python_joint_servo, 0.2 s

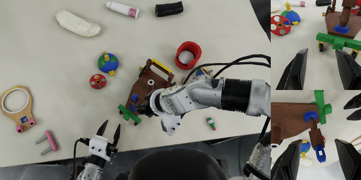R joints -129 -50 109 -16 -23 -30 28, 265 3 140, 26 38 -89, -53 82 20, 46. L joints 2 60 -44 -19 -31 -28 25, 234 105 54, 89 -43 -13, -43 -90 3, 39. Camera 94 49 686, 37 -5 -93, -13 -99 0
right.servo_j([-2.249, -0.879, 1.896, -0.278, -0.402, -0.517, 0.484])
right.gripper.move(0.046)
left.servo_j([0.040, 1.047, -0.772, -0.340, -0.549, -0.493, 0.433])
left.gripper.move(0.039)

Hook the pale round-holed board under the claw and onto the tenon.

right.servo_j([-2.162, -0.984, 1.862, -0.405, -0.355, -0.355, 0.476])
left.servo_j([0.120, 1.050, -0.718, -0.407, -0.545, -0.479, 0.610])
left.gripper.move(0.041)
